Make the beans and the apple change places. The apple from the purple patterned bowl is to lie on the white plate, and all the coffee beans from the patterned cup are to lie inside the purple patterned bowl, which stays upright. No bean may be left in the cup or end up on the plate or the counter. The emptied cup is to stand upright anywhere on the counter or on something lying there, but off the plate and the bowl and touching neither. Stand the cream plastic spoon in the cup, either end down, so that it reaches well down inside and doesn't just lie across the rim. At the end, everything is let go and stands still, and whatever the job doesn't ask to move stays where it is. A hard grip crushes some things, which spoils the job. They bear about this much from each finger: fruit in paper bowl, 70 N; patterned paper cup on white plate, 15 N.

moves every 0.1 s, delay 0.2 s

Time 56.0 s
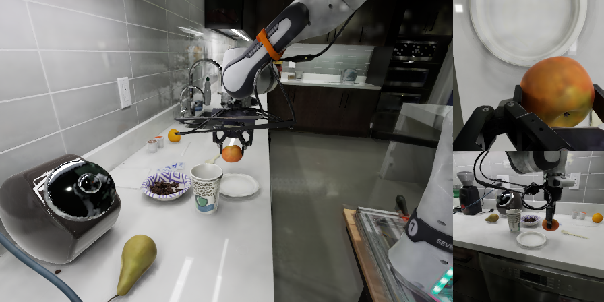C523 R502585433499600498401500514073e581459368

R473502476
R469504474
R474504481
R476511487
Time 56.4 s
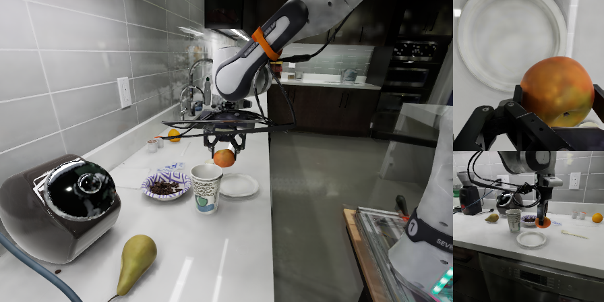C523 R495585424500600498401500514073e579459366

R480517494
R482520497
R482520499
R484514501
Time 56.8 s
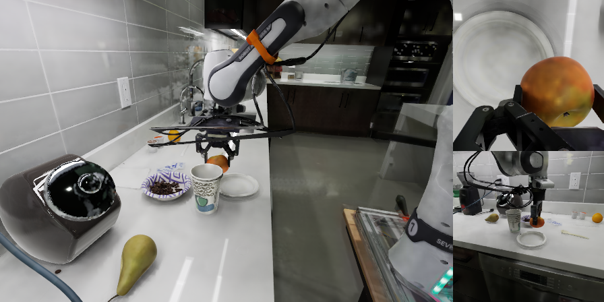C523 R491589418501600498401501514073e576461365

R486512503
R487511505
R489510506
R489511506
